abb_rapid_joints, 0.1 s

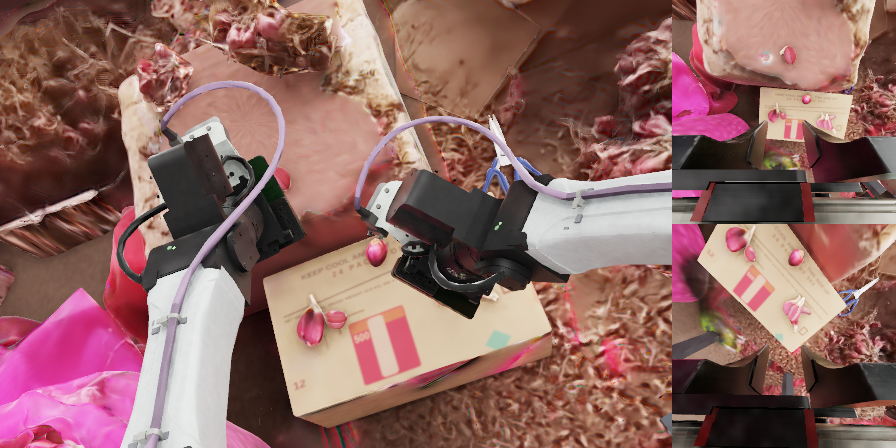R joints 34 92 46 -13 1 2, 281 -38 342, 44 29 -85, 54 -84 -1, 51. L joints -15 101 74 -24 -4 -5, 429 127 430, 63 -9 -77, -14 -99 0, 56. Camera 2 3 1114, 49 6 -87, -46 -83 -31
T_ROB_R: MoveAbsJ [34.4,91.6,46.1,-12.6,0.5,2.0], vmax, fine, tool0;
T_ROB_R: g_MoveTo 51.2;
T_ROB_L: MoveAbsJ [-15.2,100.5,73.9,-23.9,-4.3,-5.2], vmax, fine, tool0;
T_ROB_L: g_MoveTo 55.9;

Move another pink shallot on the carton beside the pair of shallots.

T_ROB_R: MoveAbsJ [28.6,74.8,38.6,-21.4,1.0,1.8], vmax, fine, tool0;
T_ROB_R: g_MoveTo 57.6;
T_ROB_L: MoveAbsJ [-23.1,106.7,68.4,-7.0,-8.3,-8.2], vmax, fine, tool0;
T_ROB_L: g_MoveTo 61.3;
